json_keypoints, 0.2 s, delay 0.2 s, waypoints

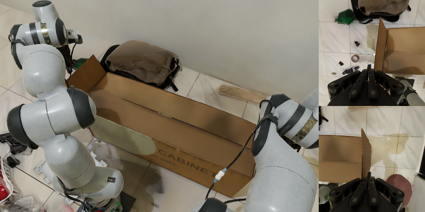R 434 -358 452, 0 4 -100, 5 -100 -3, 0. L 397 627 471, -2 2 -100, 4 -100 -2, 1. Camera -109 -115 1282, 52 25 -82, 44 -90 0
{"right": {"points": [433.5, -361.8, 572.1, 433.1, -347.6, 452.5, 434.0, -367.6, 451.8]}, "left": {"points": [398.3, 624.7, 591.2, 397.0, 616.9, 471.1, 396.1, 637.5, 471.5]}}

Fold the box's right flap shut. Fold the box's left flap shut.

{"right": {"points": [418.3, -308.9, 562.7, 416.9, -299.2, 442.7, 418.5, -319.1, 442.7]}, "left": {"points": [391.4, 606.2, 565.4, 392.1, 597.1, 445.3, 392.2, 617.2, 445.5]}}
